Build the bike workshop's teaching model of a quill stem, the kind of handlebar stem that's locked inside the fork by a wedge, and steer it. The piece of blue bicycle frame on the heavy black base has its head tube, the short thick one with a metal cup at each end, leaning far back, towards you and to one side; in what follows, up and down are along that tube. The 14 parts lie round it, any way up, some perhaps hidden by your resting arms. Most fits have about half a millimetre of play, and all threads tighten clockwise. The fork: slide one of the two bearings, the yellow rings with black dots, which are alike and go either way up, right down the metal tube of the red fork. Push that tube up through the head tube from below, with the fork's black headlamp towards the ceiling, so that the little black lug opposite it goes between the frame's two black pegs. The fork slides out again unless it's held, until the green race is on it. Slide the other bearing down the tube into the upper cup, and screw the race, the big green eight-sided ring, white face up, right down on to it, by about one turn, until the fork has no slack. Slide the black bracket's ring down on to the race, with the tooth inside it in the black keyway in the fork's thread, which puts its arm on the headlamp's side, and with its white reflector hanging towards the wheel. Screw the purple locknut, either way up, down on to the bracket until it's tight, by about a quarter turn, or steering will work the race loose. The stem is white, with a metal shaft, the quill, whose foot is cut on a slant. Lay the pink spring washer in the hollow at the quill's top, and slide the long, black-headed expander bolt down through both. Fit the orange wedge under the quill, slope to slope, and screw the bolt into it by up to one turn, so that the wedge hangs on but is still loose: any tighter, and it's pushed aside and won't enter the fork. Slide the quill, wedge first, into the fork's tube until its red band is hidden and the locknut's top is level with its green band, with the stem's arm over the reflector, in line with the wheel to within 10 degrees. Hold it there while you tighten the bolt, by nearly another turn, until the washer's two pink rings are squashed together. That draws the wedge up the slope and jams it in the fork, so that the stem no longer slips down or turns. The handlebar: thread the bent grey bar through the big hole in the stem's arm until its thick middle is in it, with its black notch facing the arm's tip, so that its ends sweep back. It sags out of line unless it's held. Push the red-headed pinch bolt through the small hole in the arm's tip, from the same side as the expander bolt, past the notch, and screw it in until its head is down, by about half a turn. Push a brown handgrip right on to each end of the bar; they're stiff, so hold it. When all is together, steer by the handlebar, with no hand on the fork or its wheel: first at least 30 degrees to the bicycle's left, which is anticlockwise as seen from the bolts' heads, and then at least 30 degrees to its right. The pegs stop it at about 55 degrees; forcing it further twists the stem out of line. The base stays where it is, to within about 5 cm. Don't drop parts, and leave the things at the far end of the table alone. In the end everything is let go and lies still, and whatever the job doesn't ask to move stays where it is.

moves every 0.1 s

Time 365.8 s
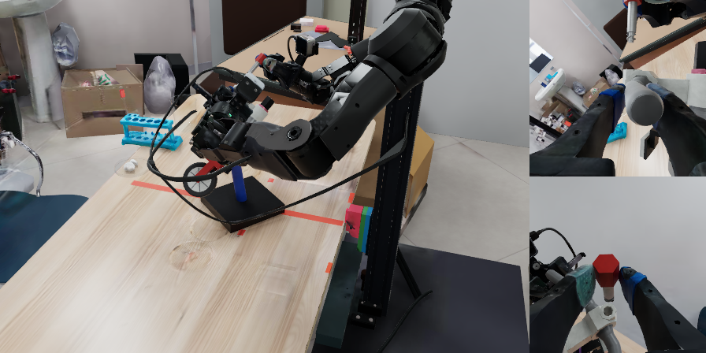C533 R497608541437441450442493581019e575611571 L482621518516503599573567486015e515604433

R495506496
R495506496
R497504498
R499503499
hold
